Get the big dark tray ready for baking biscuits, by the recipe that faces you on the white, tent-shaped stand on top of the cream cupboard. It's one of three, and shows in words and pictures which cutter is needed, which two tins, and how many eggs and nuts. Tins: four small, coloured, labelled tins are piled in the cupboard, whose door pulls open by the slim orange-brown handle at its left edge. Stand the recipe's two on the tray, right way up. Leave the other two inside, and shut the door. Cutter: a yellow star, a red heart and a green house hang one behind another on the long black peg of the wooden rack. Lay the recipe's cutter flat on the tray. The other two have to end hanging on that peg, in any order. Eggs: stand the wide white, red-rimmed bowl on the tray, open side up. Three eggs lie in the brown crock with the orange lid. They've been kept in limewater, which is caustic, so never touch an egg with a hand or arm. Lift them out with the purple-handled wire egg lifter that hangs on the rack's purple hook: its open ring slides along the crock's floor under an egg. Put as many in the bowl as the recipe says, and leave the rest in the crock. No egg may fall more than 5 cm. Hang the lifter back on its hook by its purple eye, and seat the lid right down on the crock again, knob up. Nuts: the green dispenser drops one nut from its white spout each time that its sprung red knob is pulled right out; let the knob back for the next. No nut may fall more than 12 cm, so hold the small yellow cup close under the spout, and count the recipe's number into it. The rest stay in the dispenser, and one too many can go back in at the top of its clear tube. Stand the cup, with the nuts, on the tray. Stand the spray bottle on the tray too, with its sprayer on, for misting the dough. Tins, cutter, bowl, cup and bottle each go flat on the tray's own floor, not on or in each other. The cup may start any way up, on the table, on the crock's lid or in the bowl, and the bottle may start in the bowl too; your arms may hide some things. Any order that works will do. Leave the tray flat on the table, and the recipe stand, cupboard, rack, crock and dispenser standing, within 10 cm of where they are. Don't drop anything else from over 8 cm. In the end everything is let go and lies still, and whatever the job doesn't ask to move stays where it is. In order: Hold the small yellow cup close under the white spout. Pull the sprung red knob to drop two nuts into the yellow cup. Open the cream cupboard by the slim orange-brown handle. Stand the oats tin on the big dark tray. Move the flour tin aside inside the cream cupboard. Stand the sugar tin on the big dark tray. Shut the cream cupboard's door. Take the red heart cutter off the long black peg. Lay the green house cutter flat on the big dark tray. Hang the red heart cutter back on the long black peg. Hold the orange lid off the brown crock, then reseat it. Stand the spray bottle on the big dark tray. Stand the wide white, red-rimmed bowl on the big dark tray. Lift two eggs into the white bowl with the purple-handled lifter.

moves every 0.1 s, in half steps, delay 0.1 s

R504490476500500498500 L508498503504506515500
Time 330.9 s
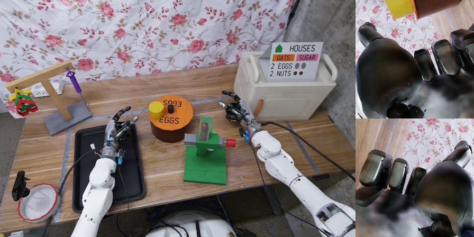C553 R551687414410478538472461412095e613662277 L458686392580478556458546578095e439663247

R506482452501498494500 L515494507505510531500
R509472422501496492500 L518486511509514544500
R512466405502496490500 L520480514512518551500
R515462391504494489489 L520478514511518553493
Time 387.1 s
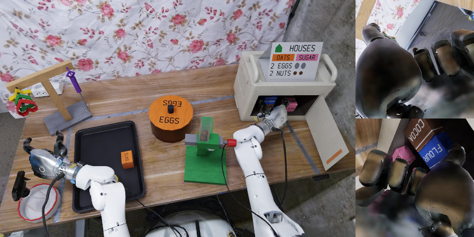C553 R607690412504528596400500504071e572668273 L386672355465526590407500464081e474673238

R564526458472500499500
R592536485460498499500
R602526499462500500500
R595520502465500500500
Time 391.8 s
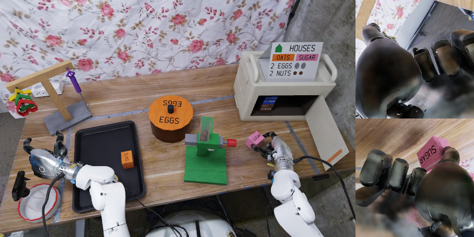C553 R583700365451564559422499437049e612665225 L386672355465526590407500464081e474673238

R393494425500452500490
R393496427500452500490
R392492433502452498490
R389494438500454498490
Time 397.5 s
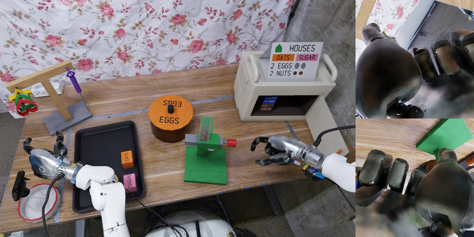C553 R577683344434575496505499400034e652628228 L386672355465526590407500464081e474673238

R626456534499510492495
R626456534500510490493
R626456536502510490495
R624458535502508490492
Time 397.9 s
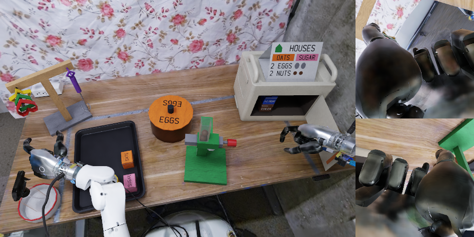C553 R601674350438579499500498400023e653625227 L386672355465526590407500464081e474673238

R626458536500510490494
R625460538500512488500
R625462538500512488500
R625472538500512486500
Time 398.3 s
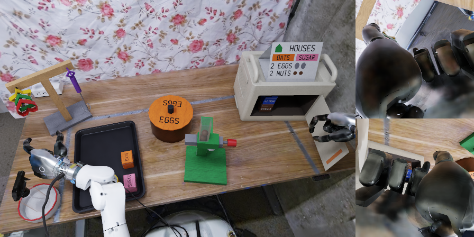C553 R625667356445583502493498400015e655622231 L386672355465526590407500464081e474673238

R627478538501512484500
R626500534499514482500
R626516532499516480500
R592548522498514486500
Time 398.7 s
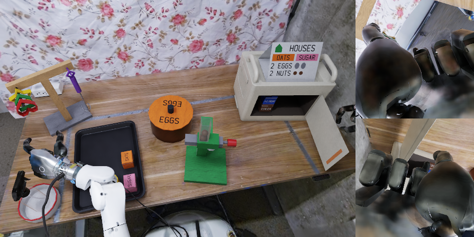C553 R650665364456589506485499401015e657619238 L386672355465526590407500464081e474673238

R557572512500510490500
R522592500497504495500
R507594497
R501578496
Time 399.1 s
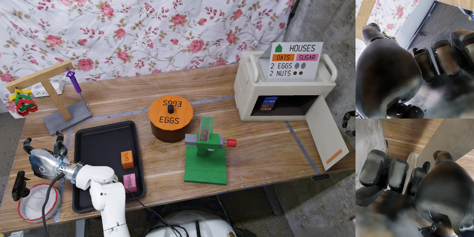C553 R660678367462592509479501402015e656620241 L386672355465526590407500464081e474673238

R501562496
R500532498
R500514498
hold
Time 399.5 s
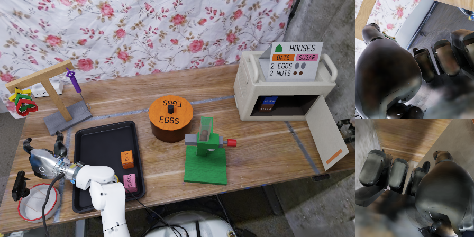C553 R660688366462592508479500402015e656622243 L386672355465526590407500464081e474673238

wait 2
R482502501
R459500503502502500500
R439500504501510504500
R433500503503516509500
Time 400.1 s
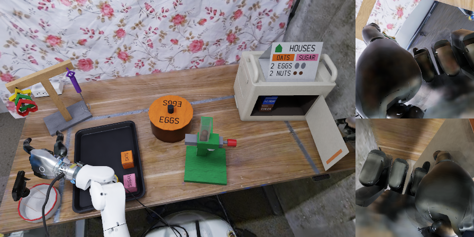C553 R656688367461592510476500403015e655623241 L386672355465526590407500464081e474673238

R424500507504520513500
R421500513504526515500
R418502518506526515500
R415500524508526514500
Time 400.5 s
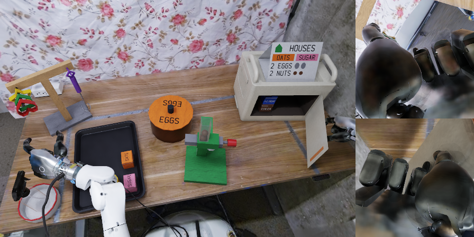C553 R643688370457588519460500409015e653628235 L386672355465526590407500464082e474673238

R417500533508528514500
R418500539508526515500
R421500549509528516500
R423500558509530516500
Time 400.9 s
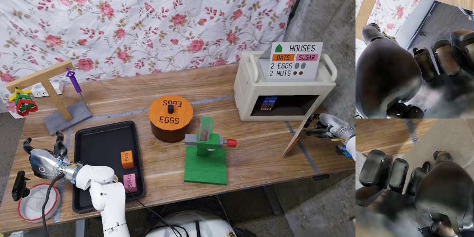C553 R630688377455583534441501419015e648637239 L386672355465526590407500464082e474673238

R423500568511532516500
R426498577513534516500
R435498582514532515500
R443496586514530513500
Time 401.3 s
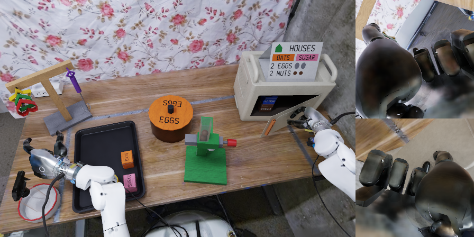C553 R618688391459575552422501437015e638650253 L386672355465526590407500464082e474673238

R462498569510522510500
R471500550507516507500
R490500535506514503500
R491502529504510503500
